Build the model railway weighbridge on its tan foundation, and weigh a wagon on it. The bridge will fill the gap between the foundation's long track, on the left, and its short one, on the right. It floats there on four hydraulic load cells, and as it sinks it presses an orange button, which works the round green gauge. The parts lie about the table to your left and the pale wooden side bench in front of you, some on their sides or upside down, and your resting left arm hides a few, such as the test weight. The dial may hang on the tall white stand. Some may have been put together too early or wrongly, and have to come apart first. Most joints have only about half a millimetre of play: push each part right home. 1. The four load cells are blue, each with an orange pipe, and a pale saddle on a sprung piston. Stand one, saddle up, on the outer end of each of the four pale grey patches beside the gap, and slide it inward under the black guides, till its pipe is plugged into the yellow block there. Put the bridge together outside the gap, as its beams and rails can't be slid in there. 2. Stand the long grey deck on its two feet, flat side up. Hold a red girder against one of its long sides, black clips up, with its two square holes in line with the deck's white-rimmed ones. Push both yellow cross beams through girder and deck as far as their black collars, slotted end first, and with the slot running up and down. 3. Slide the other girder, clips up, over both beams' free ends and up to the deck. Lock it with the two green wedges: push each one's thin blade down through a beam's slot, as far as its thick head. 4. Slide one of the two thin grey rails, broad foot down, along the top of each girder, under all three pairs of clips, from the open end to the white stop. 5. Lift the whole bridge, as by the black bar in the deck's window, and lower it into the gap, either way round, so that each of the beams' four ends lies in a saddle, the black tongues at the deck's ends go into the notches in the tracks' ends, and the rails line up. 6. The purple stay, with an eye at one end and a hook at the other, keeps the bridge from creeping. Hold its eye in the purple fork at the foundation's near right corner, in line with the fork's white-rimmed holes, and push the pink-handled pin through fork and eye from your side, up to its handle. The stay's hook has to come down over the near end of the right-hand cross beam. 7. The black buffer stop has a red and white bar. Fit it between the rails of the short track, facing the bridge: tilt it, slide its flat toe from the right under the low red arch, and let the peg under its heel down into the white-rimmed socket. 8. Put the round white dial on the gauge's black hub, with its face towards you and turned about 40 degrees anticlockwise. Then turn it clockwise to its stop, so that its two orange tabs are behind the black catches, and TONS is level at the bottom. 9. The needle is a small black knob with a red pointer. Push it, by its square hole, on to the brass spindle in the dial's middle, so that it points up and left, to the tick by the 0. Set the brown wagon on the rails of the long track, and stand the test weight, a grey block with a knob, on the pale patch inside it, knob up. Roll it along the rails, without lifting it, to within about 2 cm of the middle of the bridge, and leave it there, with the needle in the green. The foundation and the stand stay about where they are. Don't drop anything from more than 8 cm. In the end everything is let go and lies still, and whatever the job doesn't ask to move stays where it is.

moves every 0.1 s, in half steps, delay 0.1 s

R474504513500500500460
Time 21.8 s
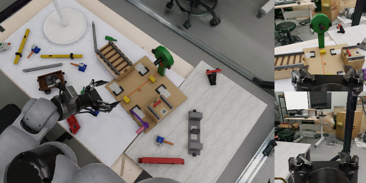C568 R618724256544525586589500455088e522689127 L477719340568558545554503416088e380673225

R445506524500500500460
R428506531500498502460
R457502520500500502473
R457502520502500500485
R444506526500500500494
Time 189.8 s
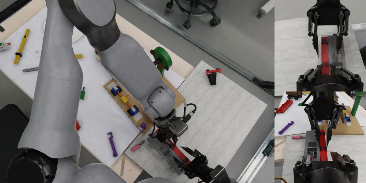C568 R533742284451562561577497564047e550707154 L533743289523593471424498435019e466599338

R493510505
R493512505
R493512505
R495512505
R495508505
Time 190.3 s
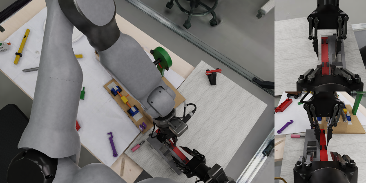C568 R532745285451562561577497564047e550707154 L533743289523593471424498435019e466599338

R496504503
R496500503
hold
hold
hold
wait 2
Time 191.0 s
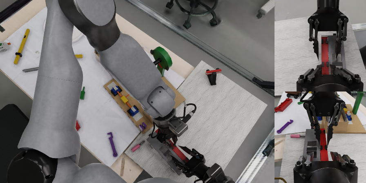C568 R531745285451562561577497564047e549708155 L533743289523593471424498435019e466599338

hold
R500500500500498500460
R500500500500498500460
R500500500500500500466
R500500498500500500472
R500500498500500500472
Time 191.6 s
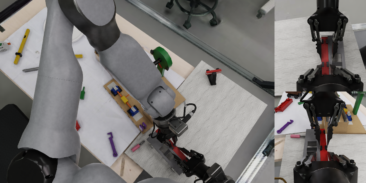C568 R531745286451562561576497564030e550708155 L533743290523593471424498435019e466599338

R500500500500500500472
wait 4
L500500500500500500514
L500500500500500500508
L500500500500500500505
hold
hold
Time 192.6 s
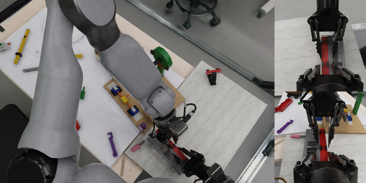C568 R531745286451562561576497564030e549708155 L533743289523593471424498435026e465599338

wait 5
L488472512500504498500
L476442526502508498500
L470448538508520497500
L464470541509532494500
L456484542510534496500
L457486544511534496500
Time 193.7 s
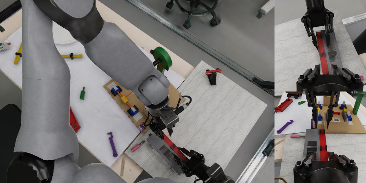C568 R531745286451562561576497564030e549708155 L526734296520594471413503450026e456590335

L459484544511534494500
L459486544510532496500
L456488542510532496500
L459490546511534494500
L459492544510534496500
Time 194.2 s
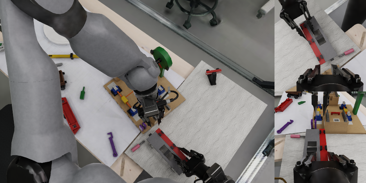C568 R531745286451562561576497564030e549708155 L515730307515596475402511481026e448584332

L459492544510534496500
L459492546511532494500
L459494544511532494500
L460494541510532496500
L460494541510532496500
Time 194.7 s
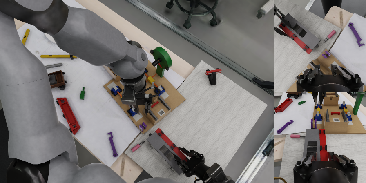C568 R531745286451562561576497564030e549708155 L503729317512597479402515515026e440581329

L461496545509534494500
L459498544509534494500
L459498544511532494500
L460496541509532494500
L460496541510532496500
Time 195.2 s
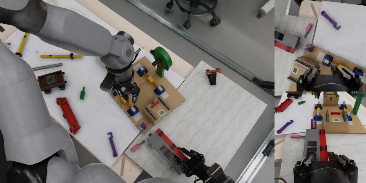C568 R531745286451562561576497564030e549708155 L492729327510598485414517547026e429582327

L461498543511532496500e470500489
L460498541509534494500e475494486
L456498542510534496500
L457498544510532496500
L460498541509532494500e493486485
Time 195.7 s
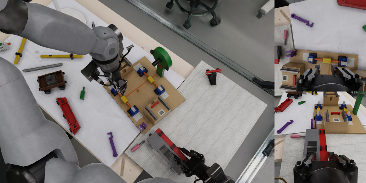C568 R531745286451562561576497564030e549708155 L481728338510599491435514574026e420582324

L461500543509532494500e518472485
L451498545512534498500
L453500545511532496500
L459498544509532494500e507486491
L453500549510532496500e515484493
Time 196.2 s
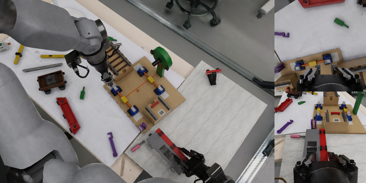C568 R531745286451562561576497564030e549708155 L470729348514599496463509592026e418580321

L442500554512532498500
L444502552510528496500
L446502554508526497500
L453502547508520499500
L453504547506512499500e507504507
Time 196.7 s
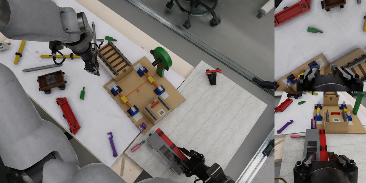C568 R531745286451562561576497564030e549708155 L457729361517599500491502600026e418579321

L452508549504512499500e508510513
L441510557504512501500
L463506535502506500500
L463510535
L456514542
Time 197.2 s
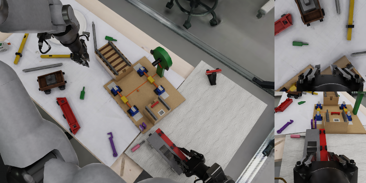C568 R531745286451562561576497564030e549708155 L446731371518598501500499600026e417583323

L446518552
L468510536e507516515
L472516535e509520519
L460526541
L453532545
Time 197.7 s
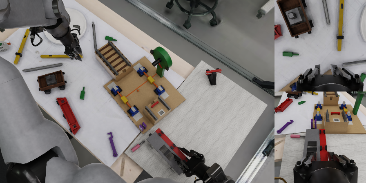C568 R531745286451562561576497564030e549708155 L437735381518598501500499600026e417589327

L471520531
L478516528
L480516526
L479518522
L485514519
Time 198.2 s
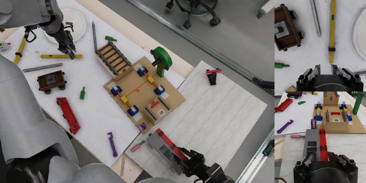C568 R531745286451562561576497564030e549708155 L429741388518598501500499600026e415597331

L489510516
L490508514e508510509
L493508509e510508509
L493506509
L495504509
